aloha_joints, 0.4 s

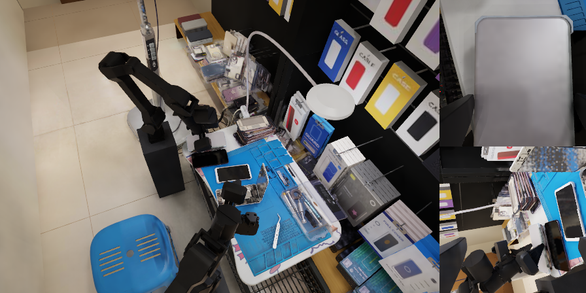R joints 32 22 28 -29 -18 85, 162 -146 212, 59 73 -36, -25 -26 -93, 86. L joints -41 63 30 -36 -12 -27, 191 191 40, 39 -8 -92, -20 -98 0, 76. Camera -18 -472 975, 21 54 -82, 94 -35 1
[-0.708, 1.107, 0.520, -0.621, -0.202, -0.472, 0.88, 0.561, 0.376, 0.497, -0.508, -0.308, 1.479, 1.00]

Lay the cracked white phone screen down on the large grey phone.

[-0.758, 0.992, 0.660, -0.887, -0.218, -0.520, 1.00, 0.561, 0.376, 0.497, -0.508, -0.308, 1.479, 1.00]
